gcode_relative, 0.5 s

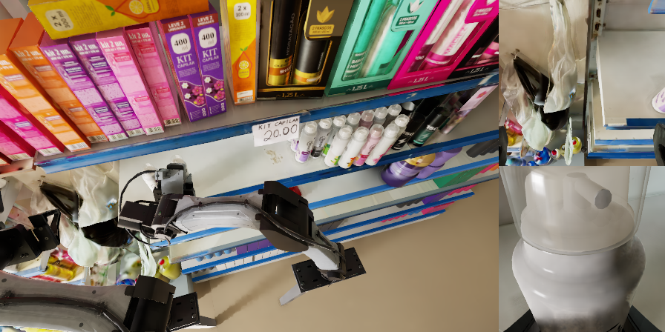R 316 117 91, 92 -23 -33, -26 -97 -5, 44. L 190 388 253, 83 0 -56, 1 -100 1, 98. Camera -81 18 707, 53 -14 -84, -25 -97 0

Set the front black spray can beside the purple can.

T1 G91 G1 X-0.6 Y-0.4 Z-0.4 A-0.3 B-0.3 C0.1 S0.0
